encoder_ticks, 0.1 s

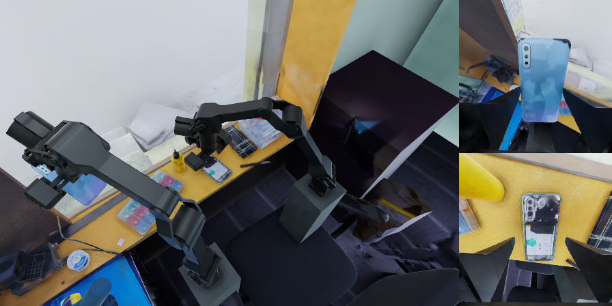R joints 42 124 101 -67 2 32, 315 25 54, 3 -2 -100, 18 -98 2, 85. L joints 28 92 117 -82 2 3, 315 413 332, 50 22 -84, 41 -91 0, 72. Camera -184 313 903, 46 -35 -82, -60 -80 0
2524,3455,3200,1288,2072,2409,85,2371,3094,3377,1116,2072,2085,72

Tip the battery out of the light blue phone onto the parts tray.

2524,3455,3200,1287,2072,2410,86,2368,3093,3375,1119,2069,2084,69
